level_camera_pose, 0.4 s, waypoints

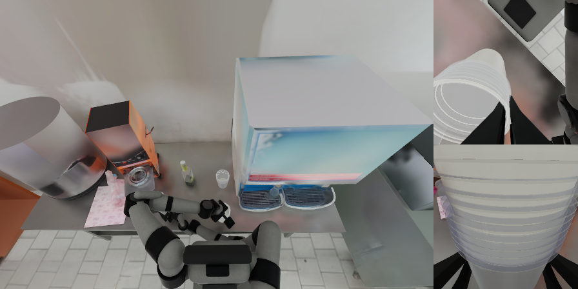R -368 1079 394, -87 6 49, 49 0 87, 71. L -24 1017 317, -1 100 -1, -73 -1 -68, 4. Camera 1143, -2 77 64, 100 3 0
R408770348413506549549500587071 L494754329499600499427499432004

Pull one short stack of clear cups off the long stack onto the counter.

R408770349413506550550500587031 L494754329500600499427499432000
